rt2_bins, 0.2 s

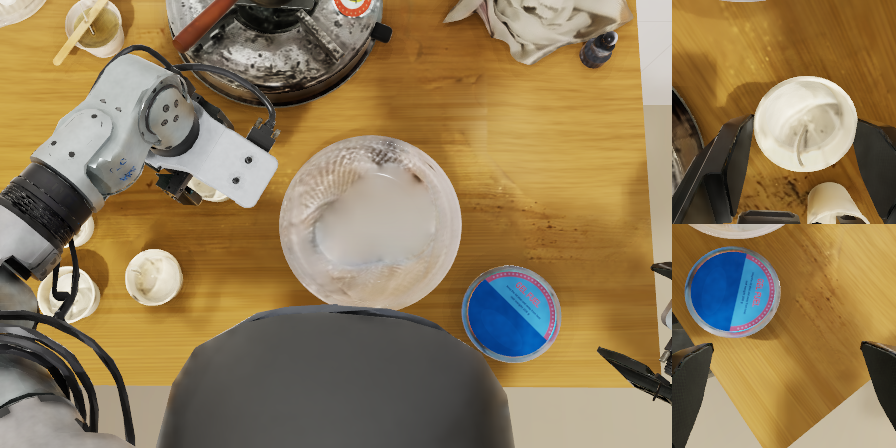R 148 -245 128, 37 56 -74, 83 -56 0, 82. L 272 142 63, -10 -16 -98, -88 48 1, 55. Camera 105 13 774, 17 1 -99, 4 -100 0

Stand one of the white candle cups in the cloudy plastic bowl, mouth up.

0 128 128 128 128 128 128 0 119 112 141 128 128 128 110
